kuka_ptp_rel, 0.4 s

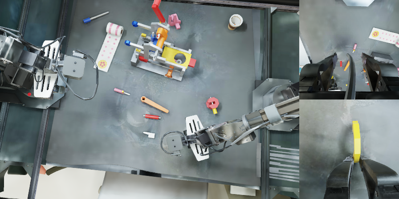R joints 26 10 31 -6 36 14, -164 -124 22, -6 23 -97, 95 32 2, 8. L joints -14 -39 29 3 87 -15, -35 281 251, 0 -22 -98, 100 0 0, 48. Camera -196 22 919, 19 1 -98, 9 -100 1

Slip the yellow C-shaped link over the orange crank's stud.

R: PTP_REL {A1 -8.13, A2 -5.28, A3 -8.55, A4 4.20, A5 17.68, A6 -6.40}
R: GRIP(0.0)
L: GRIP(48.6)
